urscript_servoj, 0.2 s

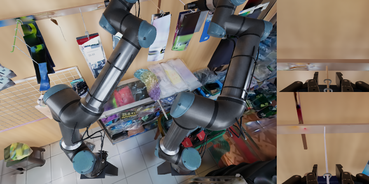R joints 66 -77 52 -115 -55 154, 738 -314 695, 80 28 -53, 33 -94 0, 39. L joints 46 -71 35 -90 -41 133, 690 99 732, 80 28 -53, 33 -95 0, 38. Camera -97 7 1092, 54 -2 -84, -3 -100 1
servoj([1.1591, -1.3486, 0.9140, -2.0015, -0.9530, 2.6884]) # right
rq_move(142) # right
servoj([0.8000, -1.2437, 0.6180, -1.5645, -0.7096, 2.3276]) # left
rq_move(145) # left

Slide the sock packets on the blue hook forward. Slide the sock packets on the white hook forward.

servoj([1.1598, -1.3468, 0.9160, -2.0038, -0.9534, 2.6885]) # right
rq_move(143) # right
servoj([0.8032, -1.2414, 0.6224, -1.5710, -0.7118, 2.3308]) # left
